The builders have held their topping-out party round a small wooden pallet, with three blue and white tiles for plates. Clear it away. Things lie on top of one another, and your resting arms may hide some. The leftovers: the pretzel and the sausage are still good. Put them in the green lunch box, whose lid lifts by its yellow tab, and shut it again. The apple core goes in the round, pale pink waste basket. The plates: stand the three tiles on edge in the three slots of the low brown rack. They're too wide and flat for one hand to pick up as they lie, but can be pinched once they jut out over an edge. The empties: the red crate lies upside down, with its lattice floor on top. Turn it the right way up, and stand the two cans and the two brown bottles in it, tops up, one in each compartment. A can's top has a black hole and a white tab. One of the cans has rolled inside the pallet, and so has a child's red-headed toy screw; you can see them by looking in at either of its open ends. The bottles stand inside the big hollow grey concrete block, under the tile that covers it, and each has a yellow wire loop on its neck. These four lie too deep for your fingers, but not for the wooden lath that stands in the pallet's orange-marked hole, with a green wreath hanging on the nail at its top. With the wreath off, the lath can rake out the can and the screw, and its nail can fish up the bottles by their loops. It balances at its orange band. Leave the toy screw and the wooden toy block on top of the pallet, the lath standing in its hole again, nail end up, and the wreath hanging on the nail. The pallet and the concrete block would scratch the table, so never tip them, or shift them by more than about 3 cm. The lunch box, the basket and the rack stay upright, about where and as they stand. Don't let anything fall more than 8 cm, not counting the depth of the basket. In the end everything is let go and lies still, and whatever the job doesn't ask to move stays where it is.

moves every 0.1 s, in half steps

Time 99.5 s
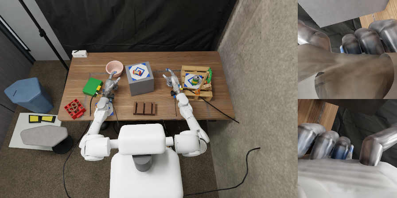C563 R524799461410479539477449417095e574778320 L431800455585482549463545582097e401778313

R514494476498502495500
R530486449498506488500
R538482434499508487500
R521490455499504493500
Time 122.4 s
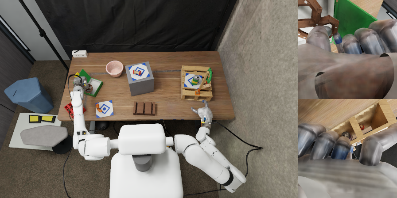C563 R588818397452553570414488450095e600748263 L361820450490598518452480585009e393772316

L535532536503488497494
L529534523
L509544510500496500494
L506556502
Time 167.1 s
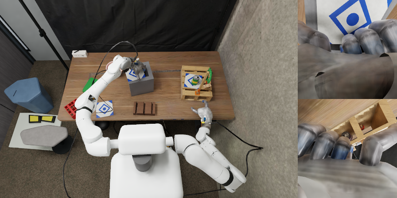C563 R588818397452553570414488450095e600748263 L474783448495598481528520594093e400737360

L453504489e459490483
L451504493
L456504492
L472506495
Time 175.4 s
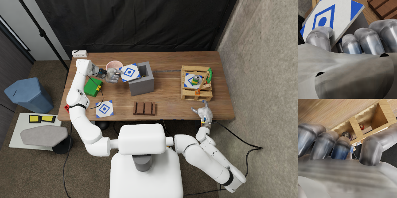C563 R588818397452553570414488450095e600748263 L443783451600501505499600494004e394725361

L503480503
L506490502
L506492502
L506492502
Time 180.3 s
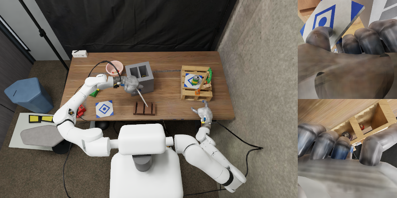C563 R588818397452553570414488450095e600748263 L475782409527596498582478553004e375737338

L522512479522530514499
L524512479522530514499
L524514478522530515499
L527512477522532514499
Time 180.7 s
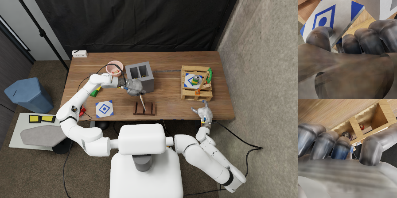C563 R588818397452553570414488450095e600748263 L478786405516598510593482531004e379737343

L525512476522532514499
L525514476522530514499
L525516476522530514499
L523518475519528512499
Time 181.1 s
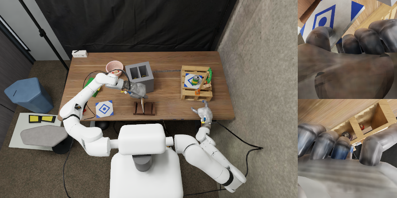C563 R588818397452553570414488450095e600748263 L481791401508597523599489509004e382737346

L518508483510516506499
L513510490504508502499
L506518496504504502499
L504522495
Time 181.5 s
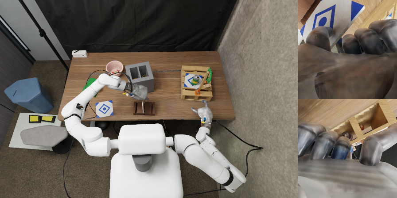C563 R588818397452553570414488450095e600748263 L482793399507596527600492503004e384738347

L505518493500502500499
L506516496500504500499e500494504
L505516498e500492504
L500516500
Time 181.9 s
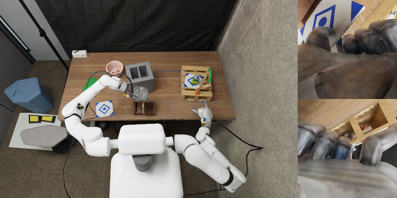C563 R588818397452553570414488450095e600748263 L483796399508596526600491501004e384738348

L499512502501500503499
L500508500
L501504498
hold
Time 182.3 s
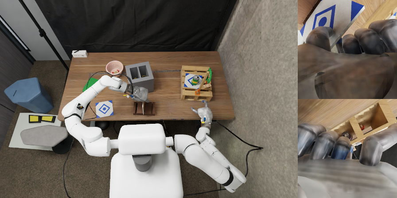C563 R588818397452553570414488450095e600748263 L483798399507596527600493502004e384738348

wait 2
L503508499
L505512498
L504512495
L503514497
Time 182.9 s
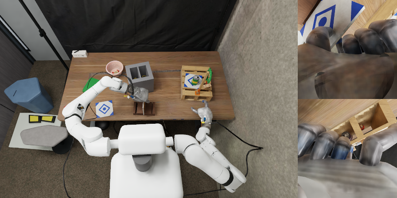C563 R588818397452553570414488450095e600748263 L483799399507596527600493501004e384739347

L501516498
L501514498
L500514500
L502514501
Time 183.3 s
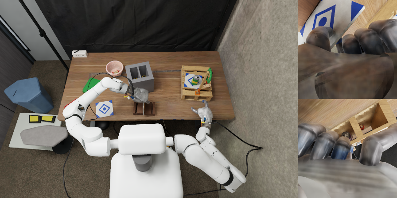C563 R588818397452553570414488450095e600748263 L483802399507596527600493501004e385740347

L500514500e499494502
L501514498e497494501
L498514499
L500512500
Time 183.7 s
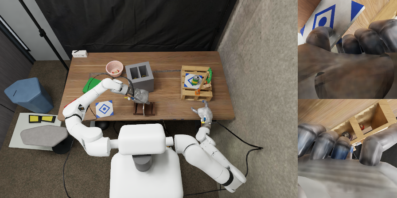C563 R588818397452553570414488450095e600748263 L483805398507596527600493501004e385740347

L500514500
L500516500
L500514500
L500512500
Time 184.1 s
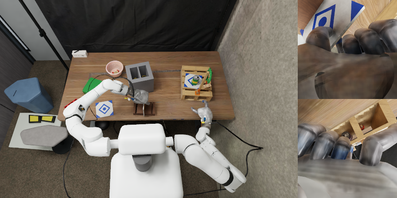C563 R588818397452553570414488450095e600748263 L483807399507596527600493501004e385741347

L500512500
L501514498
L501516498
L500500500
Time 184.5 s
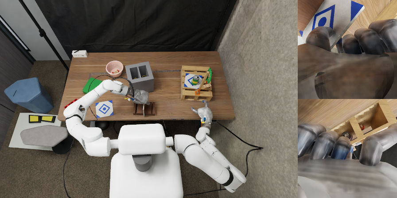C563 R588818397452553570414488450095e600748263 L483808399507596527600492501004e385741347

L500500500
hold
hold
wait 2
L500502500501500498525
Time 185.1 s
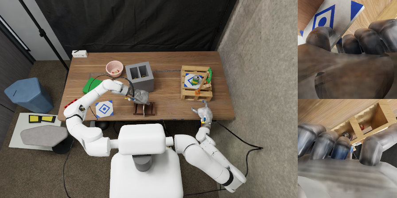C563 R588818397452553570414488450095e600748263 L484808399507596527600492501006e385741347

L500502500501500498525
L498502499500500500515
hold
hold
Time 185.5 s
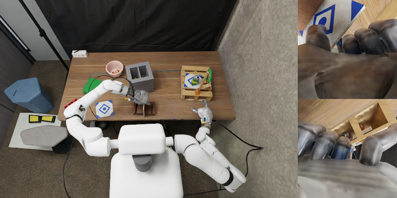C563 R588818397452553570414488450095e600748263 L484808399507596527600492501024e385741347

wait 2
L500468496
L499438493
L483436499500494500500
L463454506498488499500
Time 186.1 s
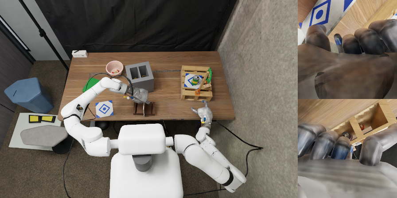C563 R588818397452553570414488450095e600748263 L482799397507596525600491504024e382738346

L442492510494482500510
L430516512489476500510
L431528510487476499506
L428530511487476499509
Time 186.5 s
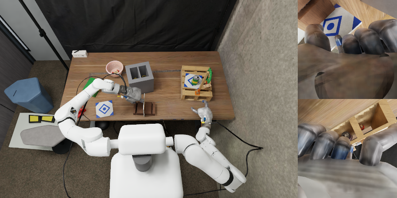C563 R588818397452553570414488450095e600748263 L471800399505598521598491516034e376736340

L428528511486474498508
L428528511486474498505
L428530511487476499509
L426530511487476499508
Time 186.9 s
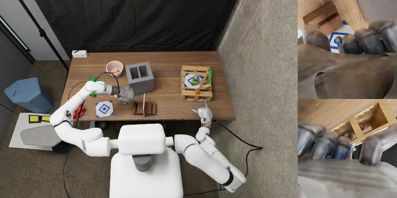C563 R588818397452553570414488450095e600748263 L457806401504599511593492535046e371735333

L429528510486476498500
L428528511486474498509
L428530511487474499508
L430530508487476501500
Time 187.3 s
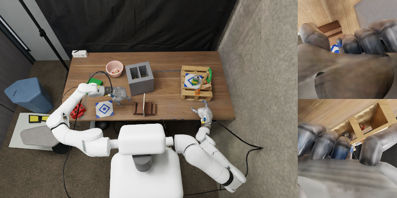C563 R588818397452553570414488450095e600748263 L445810403504600504587494549055e369734329

L428530507485476500509
L427532509486476498509
L428532507487476499500
L430532506486476498508
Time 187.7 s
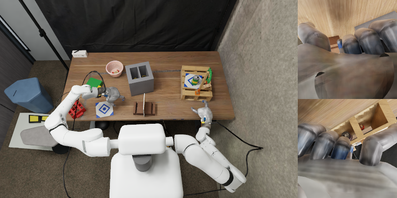C563 R588818397452553570414488450095e600748263 L430815405506600495577499564065e368734327

L428530507486474498508
L428530507487476501500
L428532507487476501509
L428532507486476498508e507516503
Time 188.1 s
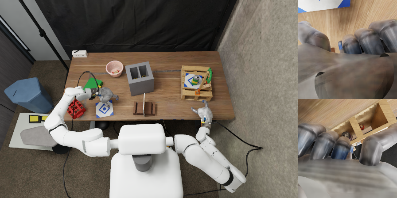C563 R588818397452553570414488450095e600748263 L416820407508599487565505576076e368734326

L432530507486476498500e508518506
L436528508486476496509
L435528510488476497508
L437528511487478499500
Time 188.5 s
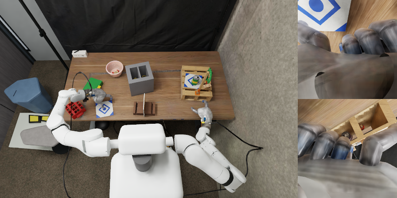C563 R588818397452553570414488450095e600748263 L403825409512597479552511585084e369737328

L461518505492486499500
L471512507494488500509
L474512506494490500509
L470514505494490500500
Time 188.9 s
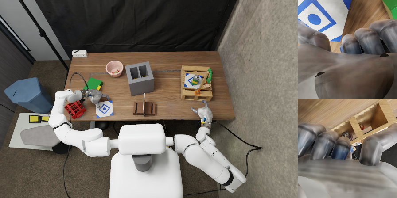C563 R588818397452553570414488450095e600748263 L397828410514596476545515588092e371738331

L476510505494492498500
L481508505496492498500
L486506507498494499500
L488506504497494501500
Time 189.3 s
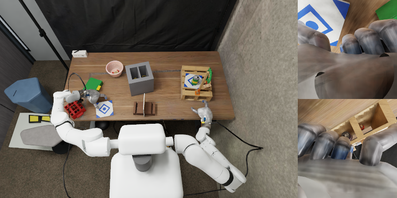C563 R588818397452553570414488450095e600748263 L392830411516595474541517590093e373739334

L488506502496494500500
L488506502
L488508502498496499500
L496504505
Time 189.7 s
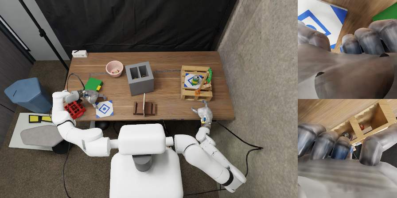C563 R588818397452553570414488450095e600748263 L390831411517595473538519591093e375739336

hold
hold
hold
hold
L503506499
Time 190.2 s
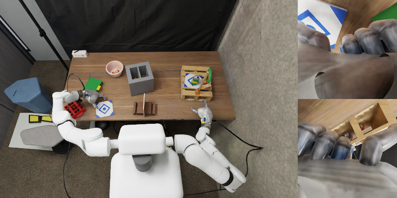C563 R588818397452553570414488450095e600748263 L390831411517595473538519591093e375740336

L502512501
L501516498
L502514501
L502514501
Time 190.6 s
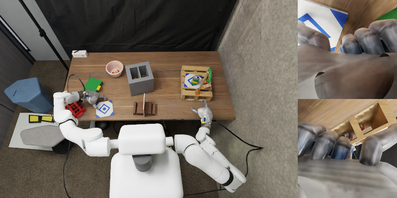C563 R588818397452553570414488450095e600748263 L390834411517595473538519591093e377741338

L502514501
L502512501
L501508503
L501508503
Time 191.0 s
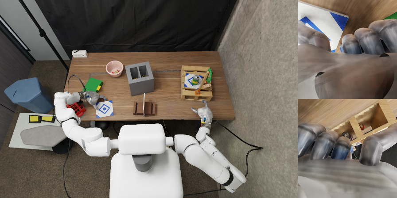C563 R588818397452553570414488450095e600748263 L390836411518595473538519591093e380741341

L501508503
L500500500
hold
L498500499
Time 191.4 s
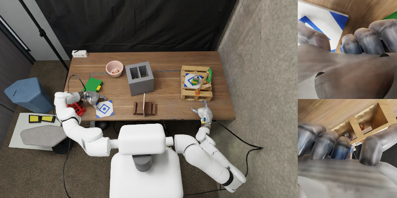C563 R588818397452553570414488450095e600748263 L390836411517595473538519591093e380741342

hold
hold
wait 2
L499504493
L501506487
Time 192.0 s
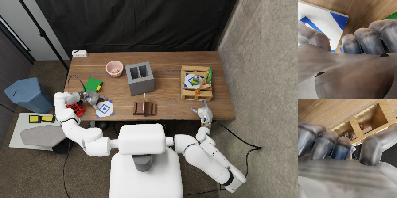C563 R588818397452553570414488450095e600748263 L390836410518595474538518591093e379741339

L501506472
L500506459e459496442
L496506451
L495506448
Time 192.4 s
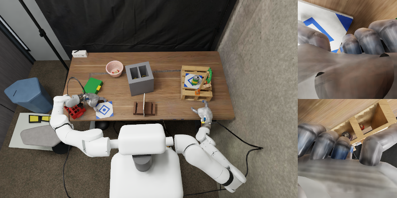C563 R588818397452553570414488450095e600748263 L390835405518595475537517591093e372740329

L495508448
L495510448
L498510447
L498510447
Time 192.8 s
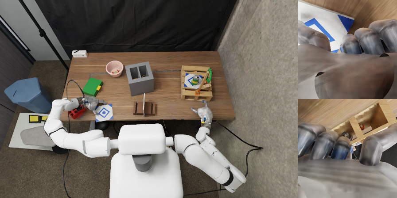C563 R588818397452553570414488450095e600748263 L390835399518595475537517591093e367738321

L497512445
L497512445
L497512445
L497512445
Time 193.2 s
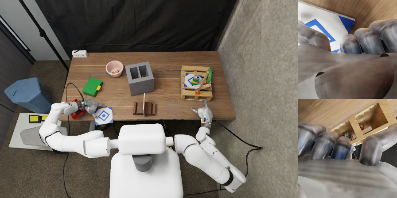C563 R588818397452553570414488450095e600748263 L390835391519595475537516591093e364734314

L497512460
L496514472
L497484486
L498452490
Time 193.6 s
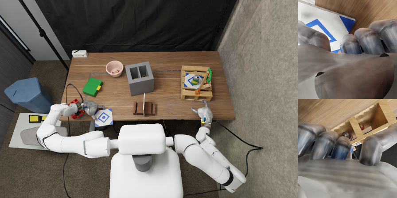C563 R588818397452553570414488450095e600748263 L390833387518595473538519591093e362732311

L496460498
L495480507
hold
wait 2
Le505526489
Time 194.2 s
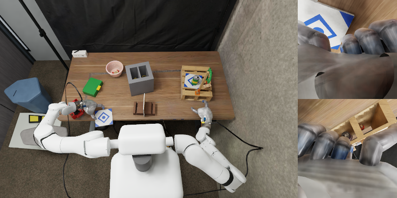C563 R588818397452553570414488450095e600748263 L390829387517595473538519591093e362730310

Le512552477
L503504497e517570470
L500510489e524578469
L497514481e530588469
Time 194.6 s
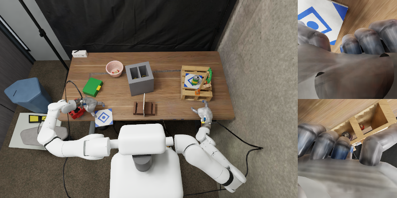C563 R588818397452553570414488450095e600748263 L391826391517596476539516591093e363737307

L494522472494498500500e529580471
L492524466493496497500
L490522468493496497500
L486524466493498501500e508524482
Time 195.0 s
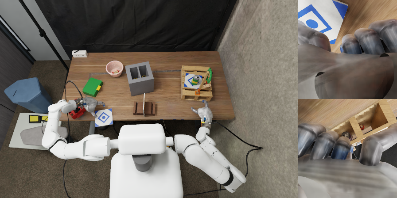C563 R588818397452553570414488450095e600748263 L391826391518595476539515591093e366744306

L488522467493498501500e508522482
L489522465491496501500
L487524464491498501500
L487524464493498501500
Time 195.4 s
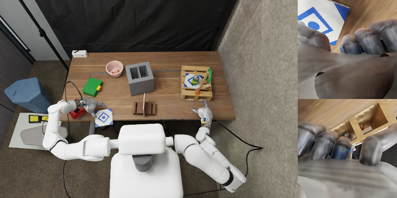C563 R588818397452553570414488450095e600748263 L391827390518595475539516591093e366745305

L493518475495498502500
L495510485
L499504493
hold
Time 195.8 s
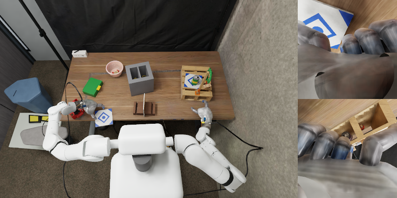C563 R588818397452553570414488450095e600748263 L390829388518595474538518591093e367746304

hold
hold
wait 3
L503496473493488491500
L505492446487476484500
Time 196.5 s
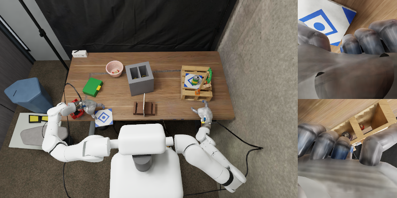C563 R588818397452553570414488450095e600748263 L391827386525593473533518593093e366745300

L497502419481472483494
L499506409479472483494
L499506413479472483495
L500506416479472483500e502488421
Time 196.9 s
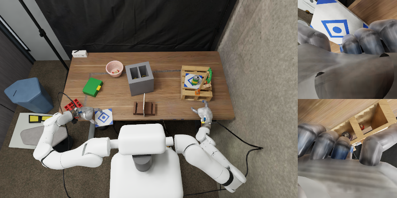C563 R588818397452553570414488450095e600748263 L391825373543585470516525595087e363738287

L503508425479474483500e511506422
L506504438481470479500
L506502448482470480495
L505504450482470482495
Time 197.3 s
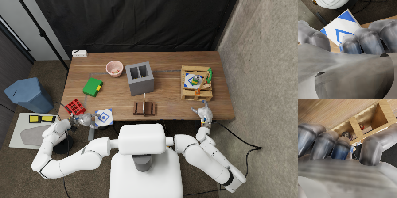C563 R588818397452553570414488450095e600748263 L392825363561574471501535593082e365738274

L508504456482470482495
L509502458482472480500
L507502462482472480500
L506504466482470480500
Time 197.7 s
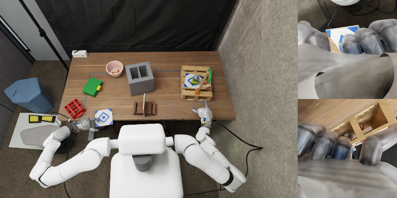C563 R588818397452553570414488450095e600748263 L393824357574563476490546588077e367736266

L509502469482470480495
L509504469482470480495
L509502473482472480495
L509502473482472480500
